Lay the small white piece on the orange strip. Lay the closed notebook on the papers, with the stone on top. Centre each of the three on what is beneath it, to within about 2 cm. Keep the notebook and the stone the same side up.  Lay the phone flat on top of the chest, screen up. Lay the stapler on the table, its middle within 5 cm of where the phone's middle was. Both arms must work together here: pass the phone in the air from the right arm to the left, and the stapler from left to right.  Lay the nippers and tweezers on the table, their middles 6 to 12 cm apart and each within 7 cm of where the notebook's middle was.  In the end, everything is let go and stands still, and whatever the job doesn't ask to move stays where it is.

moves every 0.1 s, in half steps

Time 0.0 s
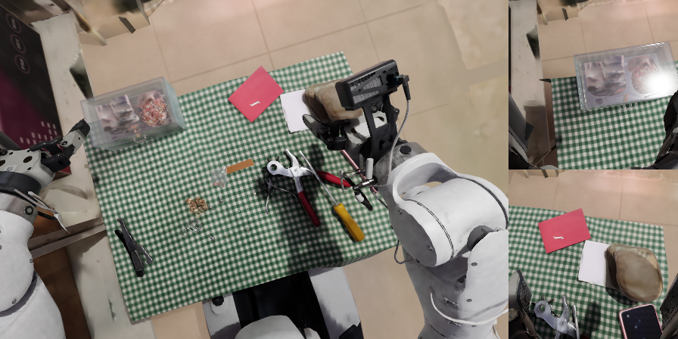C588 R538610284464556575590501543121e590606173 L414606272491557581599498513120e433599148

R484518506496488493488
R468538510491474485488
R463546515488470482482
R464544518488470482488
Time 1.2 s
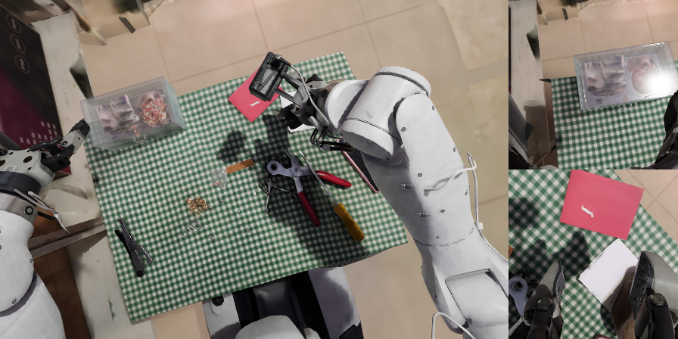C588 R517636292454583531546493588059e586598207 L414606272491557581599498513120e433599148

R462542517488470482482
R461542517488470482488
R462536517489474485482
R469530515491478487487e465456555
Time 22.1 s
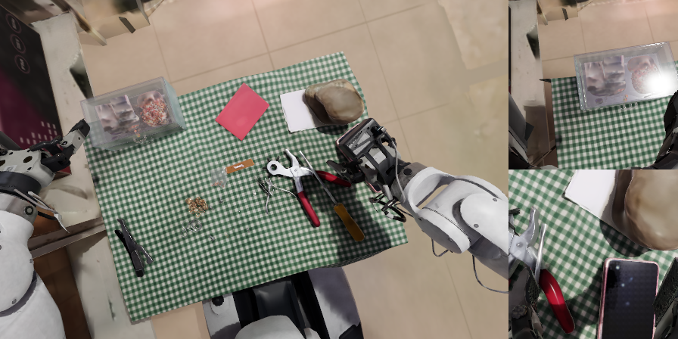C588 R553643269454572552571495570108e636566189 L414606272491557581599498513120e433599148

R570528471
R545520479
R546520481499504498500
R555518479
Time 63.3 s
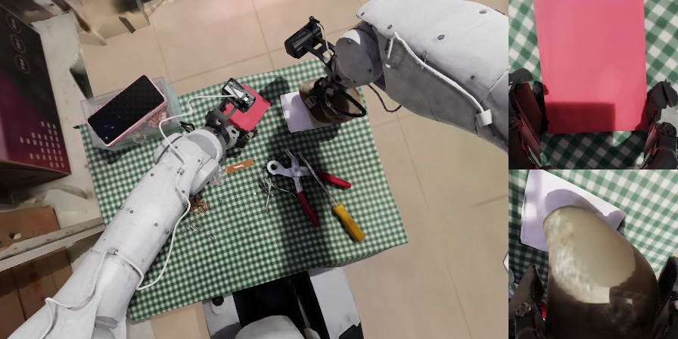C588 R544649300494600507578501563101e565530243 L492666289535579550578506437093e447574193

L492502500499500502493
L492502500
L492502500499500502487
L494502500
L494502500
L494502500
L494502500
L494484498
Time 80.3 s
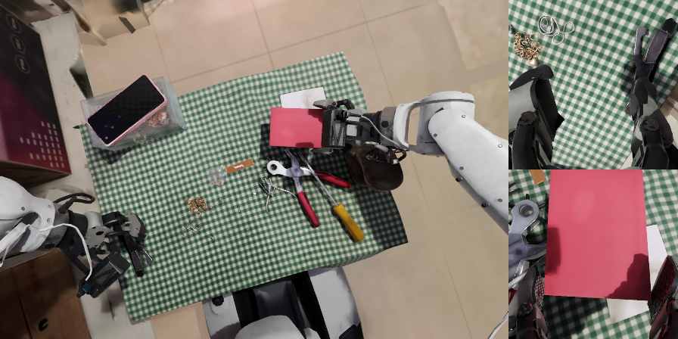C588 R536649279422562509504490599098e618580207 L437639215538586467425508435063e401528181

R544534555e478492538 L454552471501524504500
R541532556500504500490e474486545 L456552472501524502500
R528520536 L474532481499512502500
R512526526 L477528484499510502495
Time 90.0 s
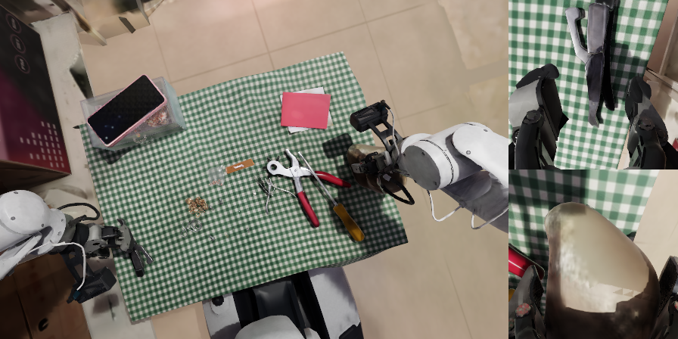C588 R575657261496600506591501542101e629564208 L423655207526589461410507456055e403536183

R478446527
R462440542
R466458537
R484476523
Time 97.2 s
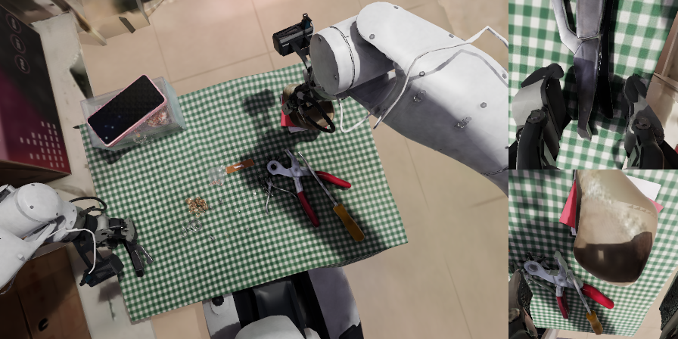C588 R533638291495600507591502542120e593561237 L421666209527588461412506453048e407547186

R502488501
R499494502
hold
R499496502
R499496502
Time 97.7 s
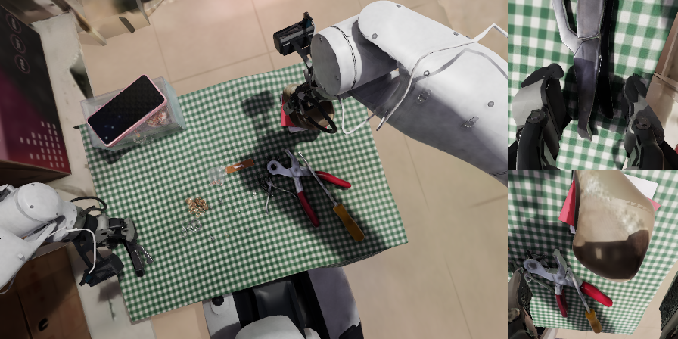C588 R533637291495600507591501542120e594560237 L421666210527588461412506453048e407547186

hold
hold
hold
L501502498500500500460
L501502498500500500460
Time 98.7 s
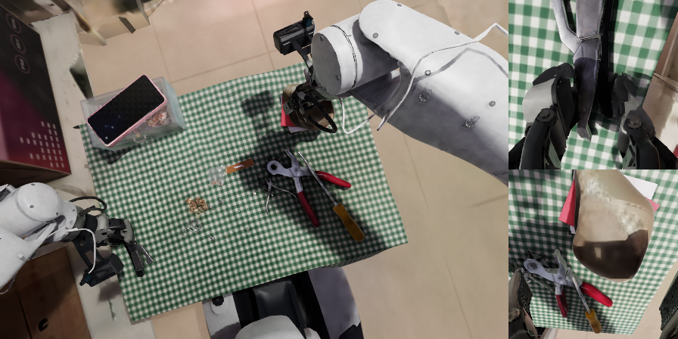C588 R533637291495600508591501542120e594559237 L421666209527588461412507453031e407546186

L502466501
L507438506
L512422509
L510446509
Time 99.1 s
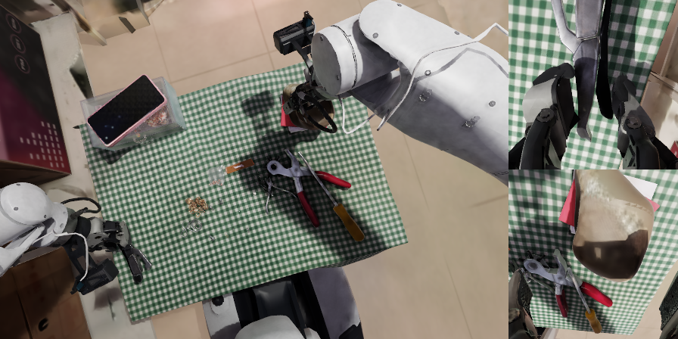C588 R533637291495600508591501542120e594559237 L424655210527588461412507453031e404538185

L500478506
L496496501
L496498501
L496498501
L496498501
L498498501
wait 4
R488498484506488508500 L520486511500486500490
R475496469511476515500 L542472521500474500490
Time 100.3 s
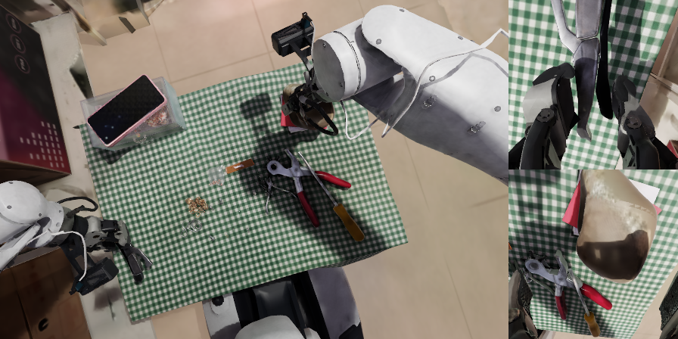C588 R532636291493599510590502544120e595559237 L424653211528588462414505450031e404536184

R470498455511470520493 L555466529502468499490
R470496455511470520493 L555466529502468499490
R470496455510470519491 L555468529502468499490
R470496455511470520495 L556470529501468498490
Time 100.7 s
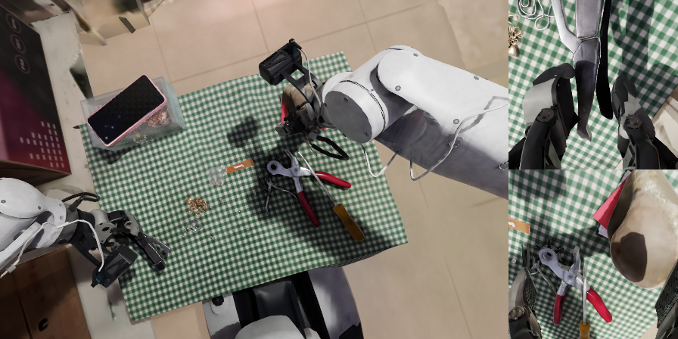C588 R526635283477596515577509563112e605561232 L435647217536589471428506431031e401533182

R472496456512470518493 L555474529501468498490
R474498456512470518500 L555476529502470499490
R472496458511470520493 L555478527501470498490
R474498456512470518500 L557482525501468498490
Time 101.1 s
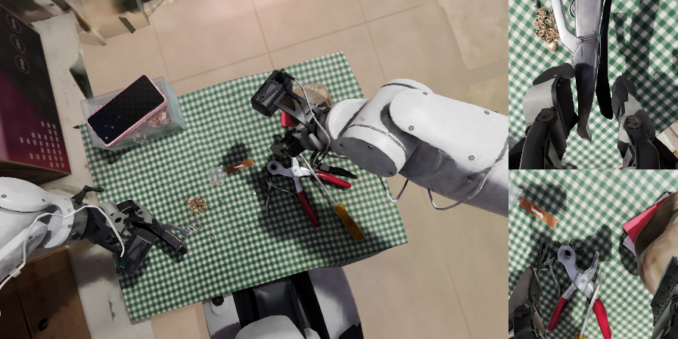C588 R519633274458589517558512581103e612561227 L446642224542589482449506414031e399532179

R474496458512472518494 L556486525501468498490
R472498456512472518500 L556488523501468498490
R474500456512470518493 L556490523501468498490e506494508
R473500454510470517495 L556490523499470498490e509490513
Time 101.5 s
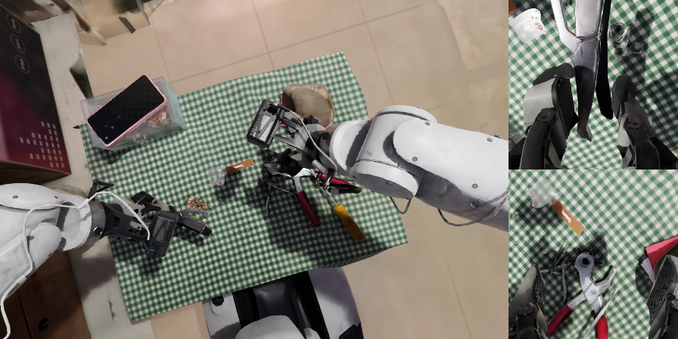C588 R513632266443581514538511592096e617562224 L457640229546588492472507404031e399533178

R474498456510470517493 L552490524500472500490
R474498456511470520495 L553490526502470501490
R476500457511472520493 L556490523500468500490
R475500454512472518500 L556490523501468498490
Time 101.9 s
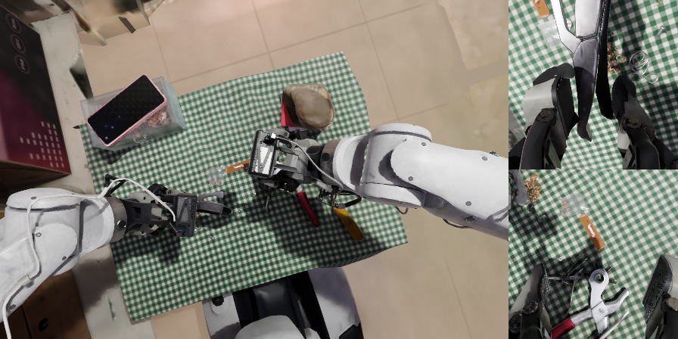C588 R507630258430571508516506599088e619562221 L466637236546589504495507400031e400533180

R473500454512470518494 L558490523501470498490
R474500456510472517500 L555492520499472498490
R486504474506484510500 L536494512499484498490
R488502476506484508495 L516498502
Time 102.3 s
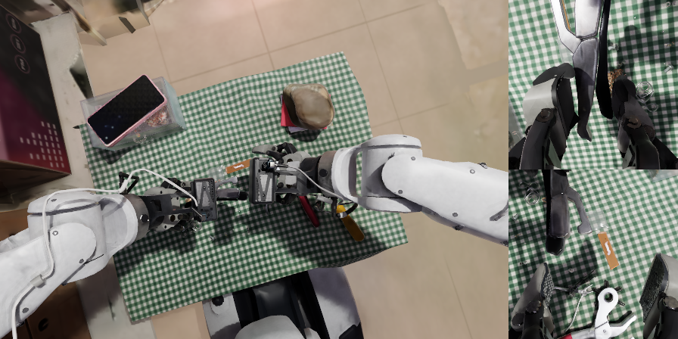C588 R503630251422563501501500600084e619563220 L474636239546588511510507401031e402534182

R482500473508480510495 L504500499
R482500473506482510500 L504500499
R490504483503490505500
R493504488503492505500
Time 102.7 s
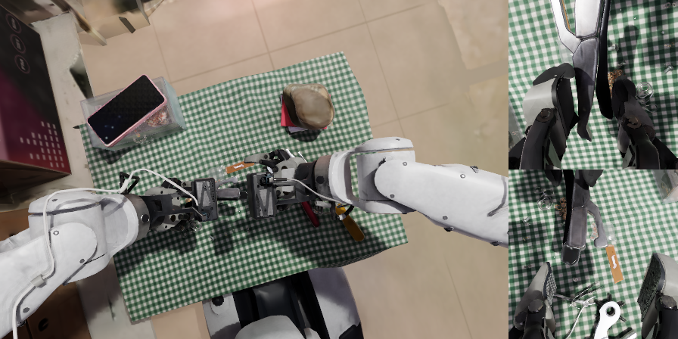C588 R500629247418558494490495599079e618564221 L474636239546588511511507401031e402534183

R491502485505490505500
R492502483503490505500
R492502483503490505500
R491504485503492505500
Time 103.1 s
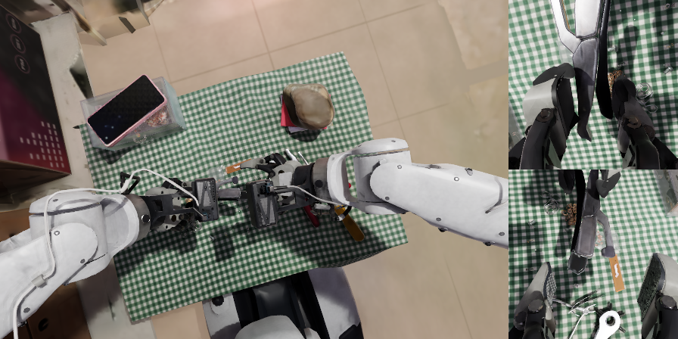C588 R498628245417554491483492598079e618565221 L474636239546588511511507401031e402534183

R491504485503492505500
R493504488503492505500
R498504493
R499504496
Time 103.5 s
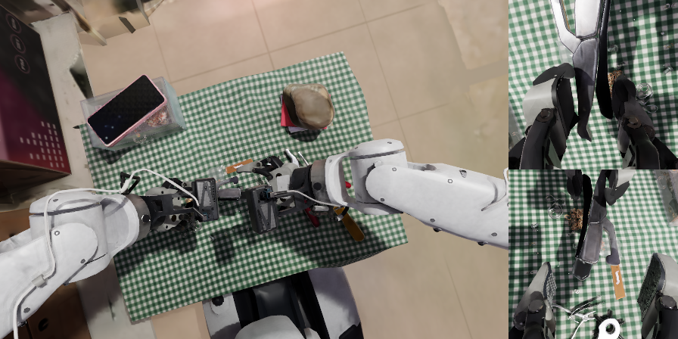C588 R497628243415552488480490597079e617566221 L474636239546588511511506401031e402534183

R501504498
R501504498
R501504498
R499504498
R499502498
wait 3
R486514496
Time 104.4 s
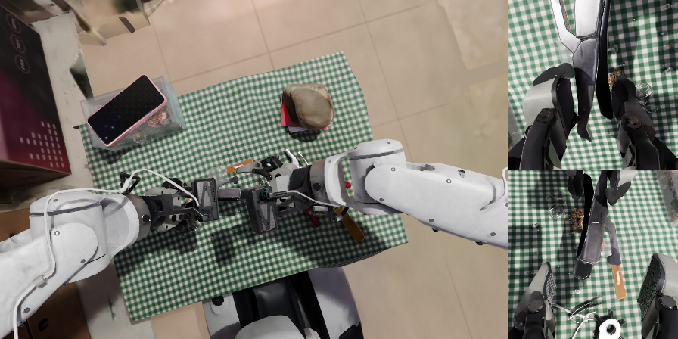C588 R496629243416552488480490597079e616566221 L474636239546588511511506401031e402534183

R473524493
R470526490
R483514495
R488512497
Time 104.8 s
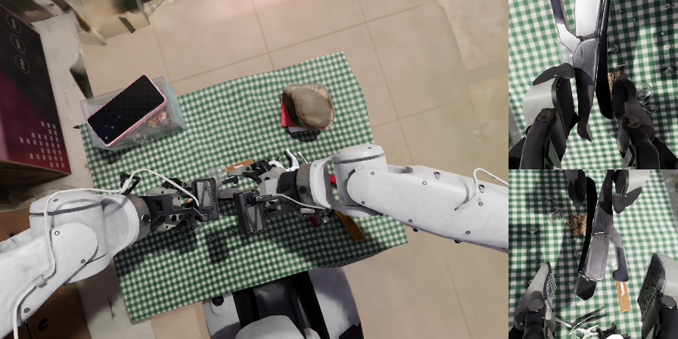C588 R492633241416552488480490597079e613569223 L474636239546588511511506401031e402534183

R486512498
R485514496
R488512499
R490510499
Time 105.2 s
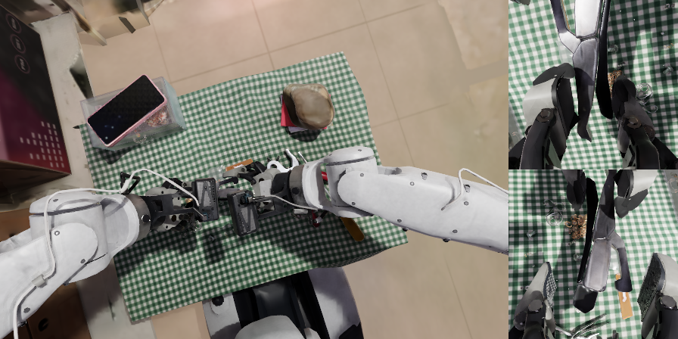C588 R489635241416552488480490597079e610571223 L474636239546588511511506401031e402534183

R488508499
R488508497
R492508498
R496506499501500498460
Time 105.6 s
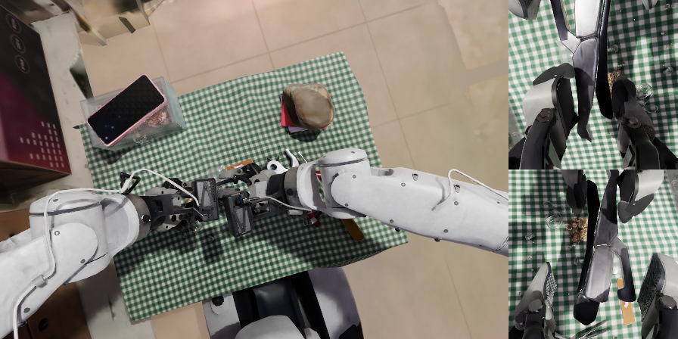C588 R487637240416552488480490597073e609572224 L474636239546588511511506401031e402534183

R498502501501500498460
R499500502500500500460
R497496497498500501460 L497498505
R497496497498500501460 L497498505
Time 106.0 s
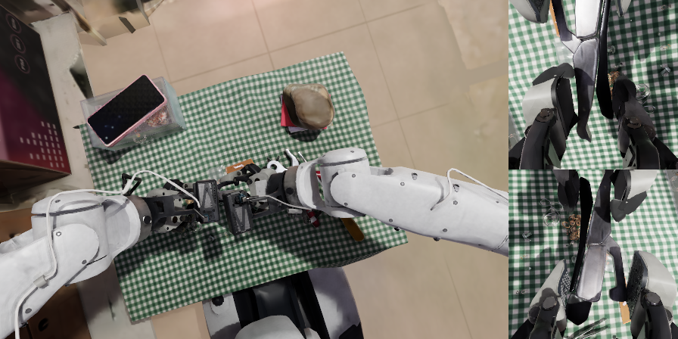C588 R488637241416553488480490597053e609572224 L475636238546588510510506401032e402534183

R497496497498500499460 L497498505
R497496497 L497498505
R497496497 L497498503
R499498496
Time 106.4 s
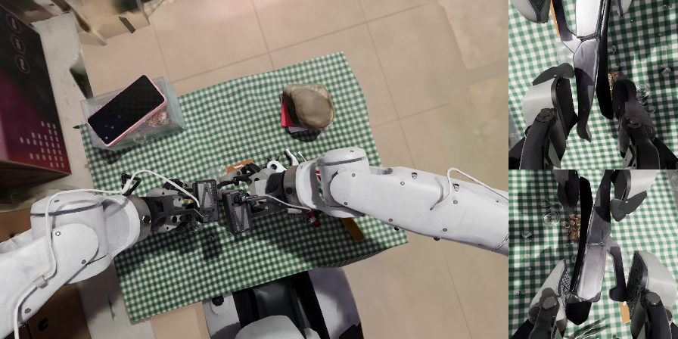C588 R487637241416554488480490598053e608572224 L475636239546588510510506401032e402534183

R499498496
R499498496
R499498496
R499498496
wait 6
L499500502501498502505
hold
hold
hold
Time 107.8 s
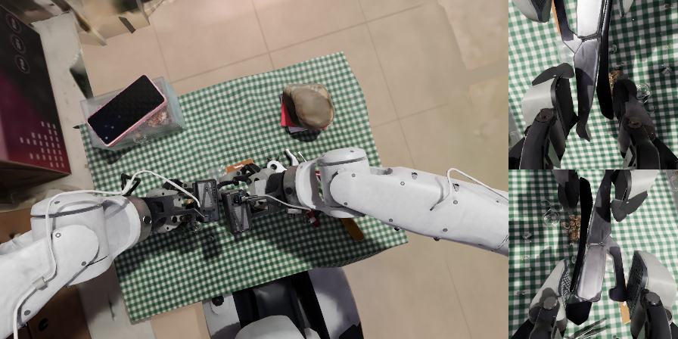C588 R487637241416553489480490598053e608572224 L474636239545589511511506401032e402534183

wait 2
L499500502500500500509
hold
L500500500500500500514
R501500498500498500460
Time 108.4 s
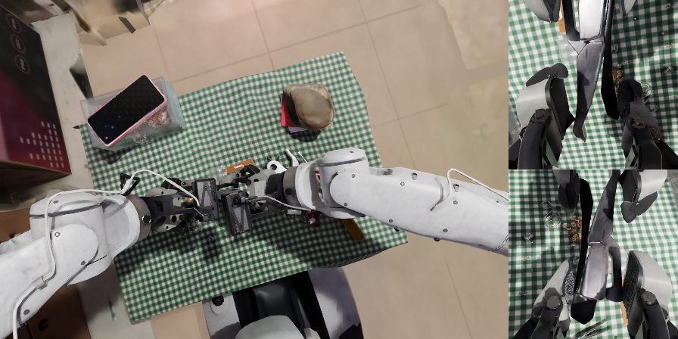C588 R487636240416553488480490597046e608572224 L474636239545589511512507401044e402534183

R502502501500500500460 L502500499500502500495
R501502504502500501460 L503500497500502500489
R501502502502500501460 L501500498500502500492
hold
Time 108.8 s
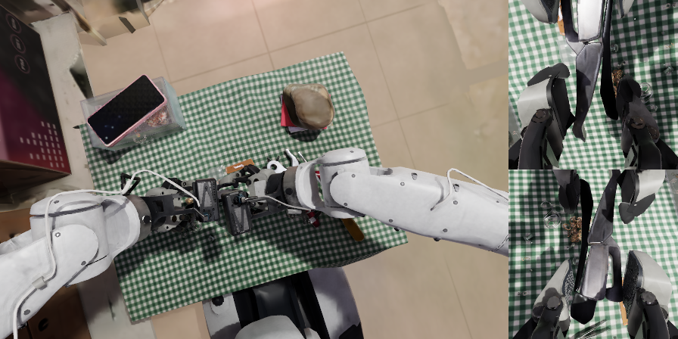C588 R487636241416553488480490597045e608572224 L474636239545589511511507401039e402534183

hold
hold
L501500498500500500521
L500500500500500500521
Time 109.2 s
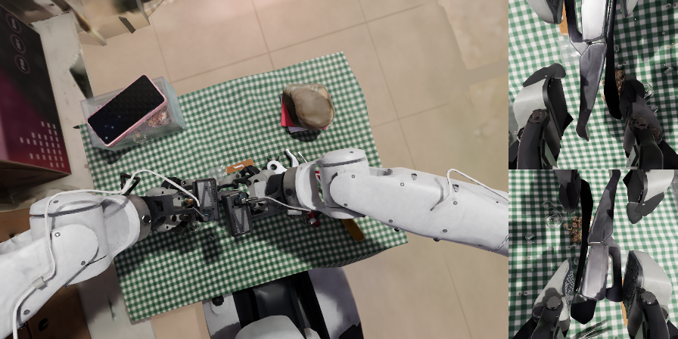C588 R487637240416553487479490597045e608572224 L474636240545589512511507401051e402533182

L481478495498500499515
R499498510 L461458490
R499498510 L469466494
R529496514500514500490 L468474489500494500500
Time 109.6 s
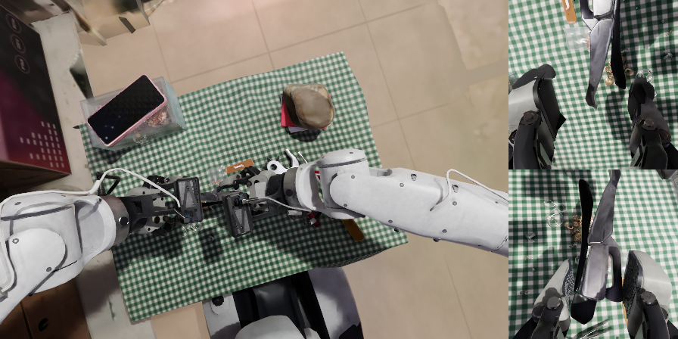C588 R488637240416553489481490598045e610571223 L468629239545588512512507401060e398530178

R558494517500524500490 L459474481496490499500
R567500511498524499490 L454472486496488499500
R566498509498526499490 L453476484497484497488
R570496510500528500490 L445480480497478497488e467500438
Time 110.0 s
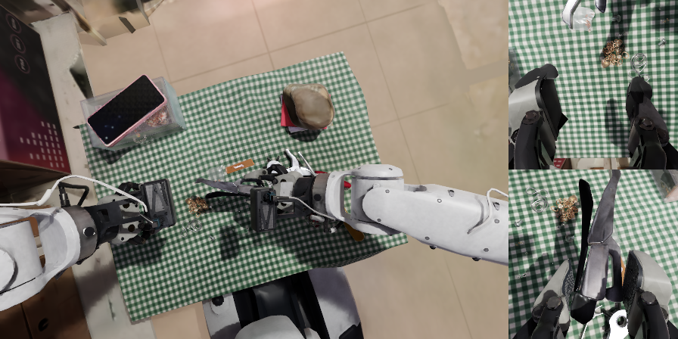C588 R501636244415553505499489599045e620567217 L458624237545588515522506403053e393527169

R564498506500524500490 L445484480497478497492e471504439
R564498506498524499490 L451484481495478495489
R570496510498526499490 L448484478495476495490
R565498511498524499490 L449486481497478497494
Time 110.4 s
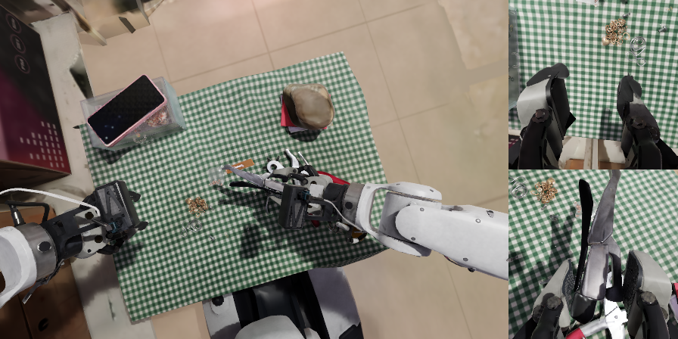C588 R514635246417553520517489598045e629561210 L447620234544587521538503408040e388527157

R566500509498526499490 L451486481495478497490
R570500508498528499490 L449486481495476497490
R567502505498524499490 L451486481497478497494
R566500507498524499490 L474494487499488498500
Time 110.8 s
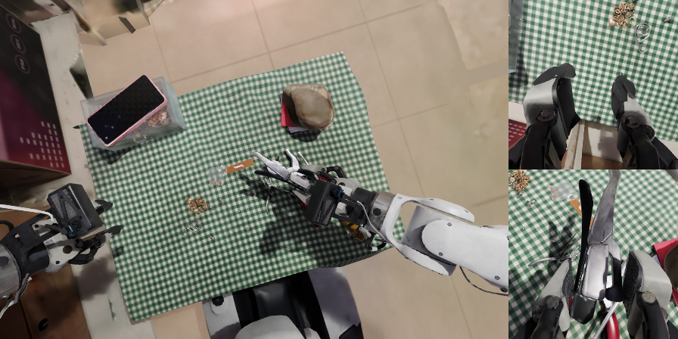C588 R527634249422552535535490593045e635554204 L437617231542587526552500414030e386526148

R570498510498528499490 L496500493
R566500509498524499490 L503502495
R567502505498524499490 L503502495
R572500508498528499490 L503504495
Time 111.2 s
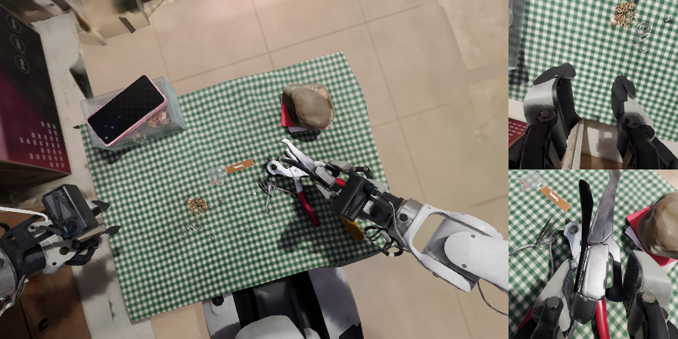C588 R540633252430552549552490585045e639548199 L437617231542587526552500415030e386526147

R566502507499524498490 L503504495
R566506509499524498490 L503502497
R570510510498526499490 L501502496
R570514508498526499490
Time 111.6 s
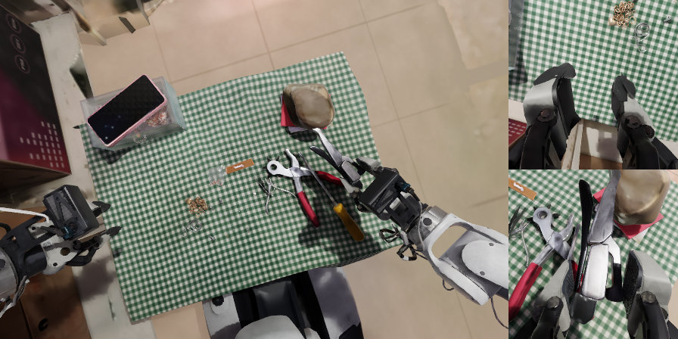C588 R554634254440552561567490574045e640543196 L437617231542587526552500415030e386526147

R566530507499520498490
R562546508497518497490
R560552507497518497490
R546558506497512497490
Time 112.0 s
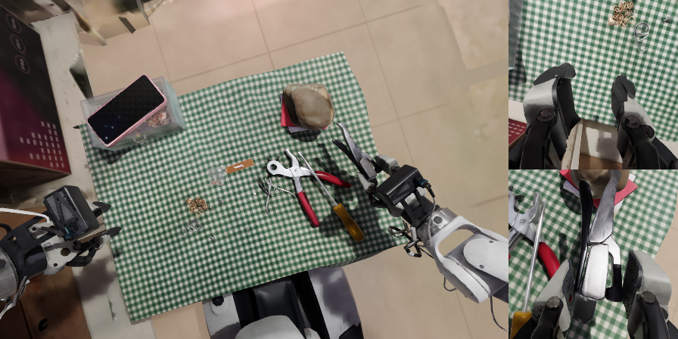C588 R565642256449554567575490565045e640544196 L437617231543587526552500415030e386526147

R540566504497508497490
R534566503497506497490
R529560501497504497490
R523552500497504497490
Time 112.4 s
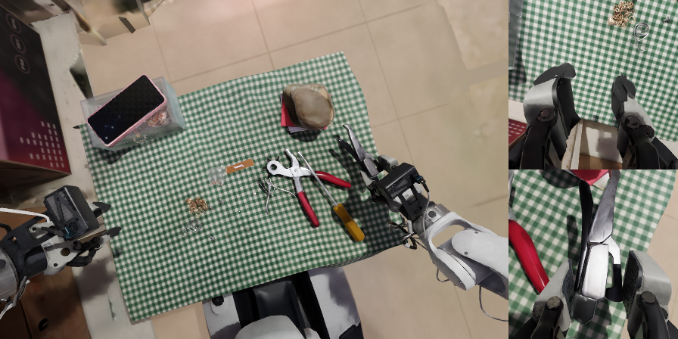C588 R571653257453555568578490562045e638550198 L437617231543587526552500415030e386526147

R520544501
R516536500
R515528500498502499490
R511522499
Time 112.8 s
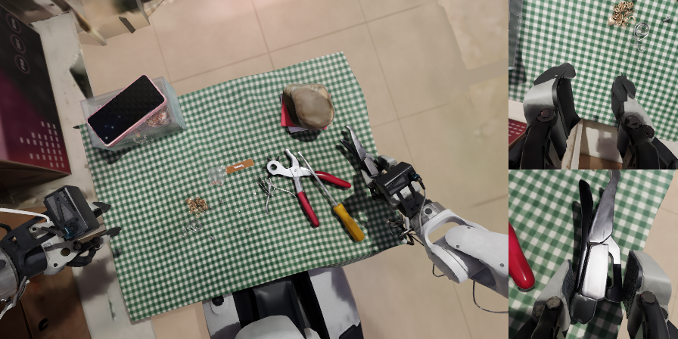C588 R574659258454556569578490561045e637554199 L437617231543587526552500415030e386526147

R508516500
R504516499
R502516499
R501518498e498514493
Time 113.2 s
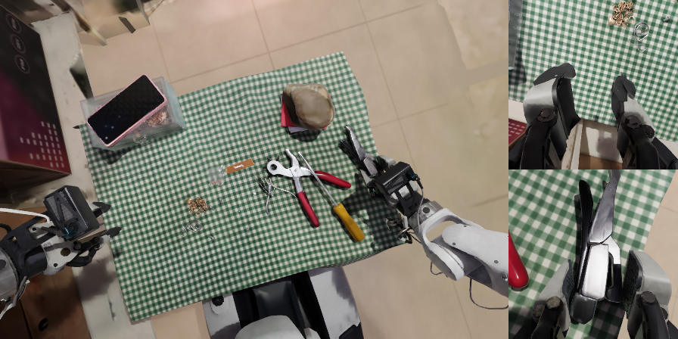C588 R575662258454556569578490561045e636556200 L437617231543587526552500415030e386526147

R501512498e500512492
R503512497
R503512497
R501508498
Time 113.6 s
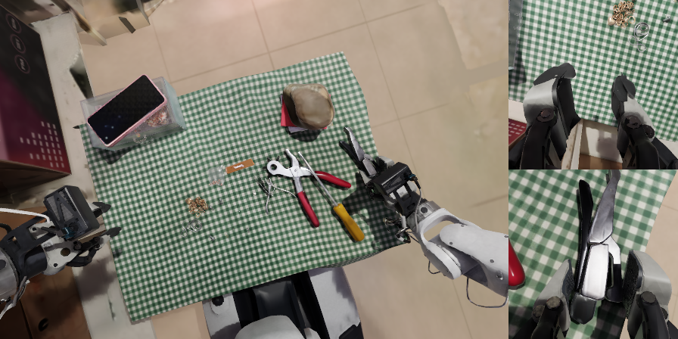C588 R575664258454556569579490561045e636558199 L437617231543587526552500415030e386526147

hold
hold
hold
R500502500498500499519
R501502498498500499519
